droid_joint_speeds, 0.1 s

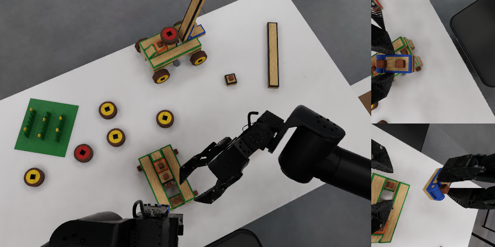R joints -13 -48 28 -125 0 22 72, 320 -65 143, -10 70 -71, 95 28 14, 47. L joints -59 34 -70 -128 -29 -34 -102, 288 19 186, 20 -9 -98, 47 88 2, 31. Camera 221 -8 1004, 28 -13 -95, -43 -90 0

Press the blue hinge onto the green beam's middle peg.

[1.15, -0.28, -1.10, 0.20, -0.65, -0.27, -0.58, 0.49, 0.14, -0.51, -0.15, 0.82, -0.18, 0.94, 0.08, 1.00]
